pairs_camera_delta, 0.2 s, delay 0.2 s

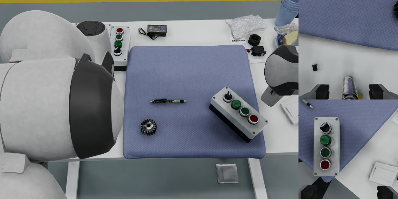R 365 -24 808, 0 52 86, 76 -56 34, 77. L -149 -17 937, -4 55 84, 18 83 -53, 50. Camera 901, 0 -52 -86

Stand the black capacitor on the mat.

R: position x=+0 y=+0 z=+0 grip=+1 | L: position x=-37 y=+5 z=-13 rotation rx=+1.7 ry=+1.3 rz=-1.8
